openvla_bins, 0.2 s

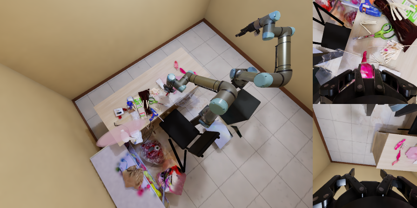R 817 -704 1284, -34 -8 94, -72 66 -21, 87. L 135 -144 1438, 0 30 95, -85 -51 16, 37. Camera 1449, 0 -30 -95

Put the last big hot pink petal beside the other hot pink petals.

128 128 128 128 128 128 255 156 96 137 128 128 128 1
